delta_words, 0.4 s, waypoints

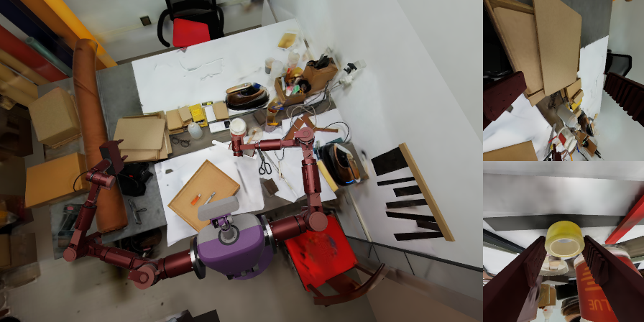R 21 1383 423, 14 90 41, -95 0 32, 41. L -676 1150 338, -3 76 65, 1 -65 76, 92. Camera 1417, 0 97 23, 100 0 0

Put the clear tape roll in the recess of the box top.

R left 60 up 114 near 46 tipnear 2 ccw 17 tipleft 2 close 41 L right 0 tipaway 0 open 1
